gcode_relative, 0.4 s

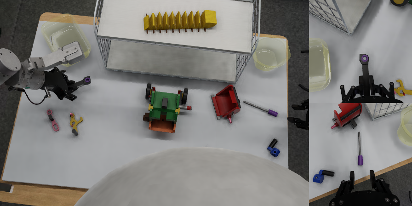R 428 -316 63, 21 64 -74, 95 -31 0, 31. L 443 307 54, 25 -41 -88, -85 -52 1, 11. Camera 96 34 1021, 32 4 -95, 11 -99 0

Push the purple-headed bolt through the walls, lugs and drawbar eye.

T1 G91 G1 X6.4 Y23.9 Z-28.6 A0.0 B0.0 C0.0 S30.7
T2 G91 G1 X0.0 Y0.0 Z0.0 A0.0 B0.0 C0.0 S0.0
